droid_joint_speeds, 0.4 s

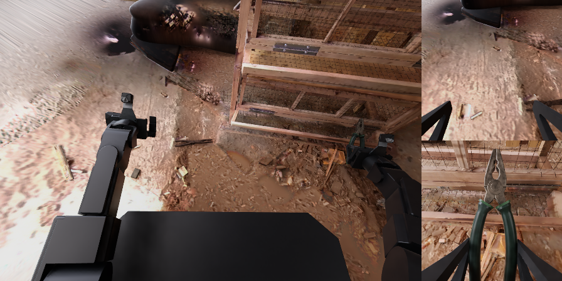R joints -8 24 -25 -47 -7 27 6, 543 -523 153, 84 -12 -53, -15 -99 0, 54. L joints 5 -9 0 86 1 -1 -35, 601 274 250, 83 8 -56, -1 -99 -15, 99. Torso joints 320. Base. Camera 219 24 769, 50 0 -87, 1 -100 1

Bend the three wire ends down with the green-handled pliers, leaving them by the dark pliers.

[0.00, 0.00, 0.00, 0.00, 0.00, 0.00, 0.00, 0.87, 0.00, 0.00, 0.00, 0.00, 0.00, 0.00, 0.00, 0.01, 0.000, -0.002, 0.049, 0.015]
